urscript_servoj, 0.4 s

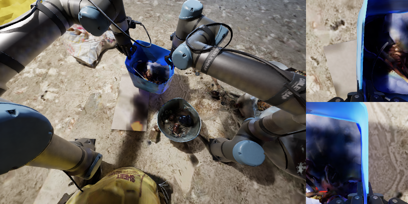R joints -44 -105 -88 -77 93 49, 505 -134 231, 0 2 -100, -6 -100 -2, 7. L joints -109 -109 -75 -87 89 -3, 547 145 275, -1 -2 -100, -27 -96 2, 7. Camera 72 -2 761, 34 0 -94, 0 -100 0
servoj([-0.7686, -1.8327, -1.5277, -1.3423, 1.6153, 0.8521]) # right
rq_move(236) # right
servoj([-1.8965, -1.9047, -1.3173, -1.5189, 1.5610, -0.0567]) # left
rq_move(234) # left

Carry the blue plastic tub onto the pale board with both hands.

servoj([-0.7451, -1.8800, -1.4778, -1.3456, 1.6153, 0.8360]) # right
rq_move(254) # right
servoj([-1.8594, -1.8625, -1.3809, -1.4955, 1.5624, -0.0560]) # left
rq_move(255) # left
